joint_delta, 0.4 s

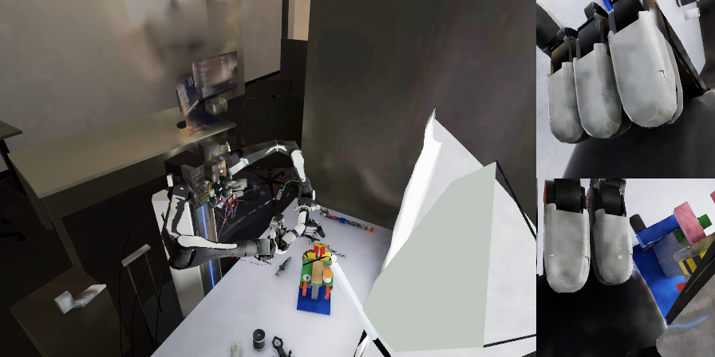R joints -20 -72 57 -132 35 -115, 367 98 233, 66 75 10, 40 -46 79, 89, tips 28 132 76, 31 16 84, 22 77 10, 38 76 -3, 52 74 -17. L joints 90 -64 82 30 -84 123, 404 283 54, 62 -3 -79, -7 -100 -1, 29, tips 32 -96 75, 33 -41 76, 21 -71 12, 35 -70 -1, 51 -70 -13. Camera 782 -809 1092, -45 72 -53, 85 53 0

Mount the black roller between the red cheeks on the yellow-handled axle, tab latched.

R500500500500500500505t500499500i500501500m500500500 L504488502493496508505t500501500i500499500r500500500
